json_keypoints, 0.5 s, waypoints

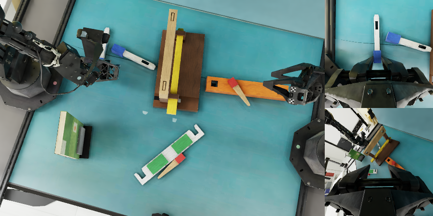R 118 -221 212, 10 89 -45, 71 -38 -59, 62. L 101 272 17, 46 8 -88, 10 -99 -4, 24. Camera -206 -21 979, 23 6 -97, 26 -97 0
{"right": {"points": [106.0, -327.9, 265.6, 89.1, -205.7, 236.4, 147.6, -236.7, 187.9]}, "left": {"points": [44.9, 262.1, 122.9, 102.8, 250.1, 16.2, 98.5, 293.5, 17.9]}}

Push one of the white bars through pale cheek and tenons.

{"right": {"points": [105.9, -327.8, 265.6, 88.8, -205.4, 236.6, 147.8, -236.7, 187.7]}, "left": {"points": [44.0, 264.0, 171.6, 99.7, 262.8, 64.9, 98.4, 282.7, 65.8]}}
